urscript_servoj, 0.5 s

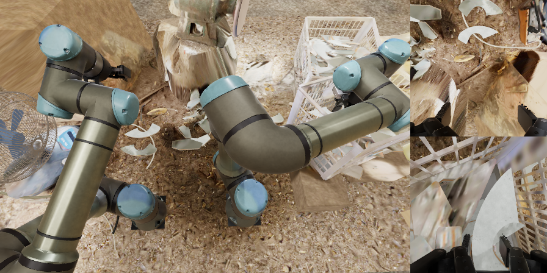R joints 22 -96 103 -97 -91 19, 288 -560 280, 0 0 -100, 100 7 0, 42. L joints 73 -127 113 -104 -81 -15, 375 268 416, 48 2 -88, -2 100 1, 88. Camera -192 -31 1025, 47 -2 -88, -3 -100 0
servoj([0.3858, -1.6803, 1.7981, -1.6949, -1.5824, 0.3278]) # right
rq_move(133) # right
servoj([1.2730, -2.2145, 1.9699, -1.8182, -1.4201, -0.2632]) # left
rq_move(0) # left

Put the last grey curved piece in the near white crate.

servoj([0.3867, -1.6853, 1.7590, -1.6512, -1.5823, 0.3286]) # right
rq_move(92) # right
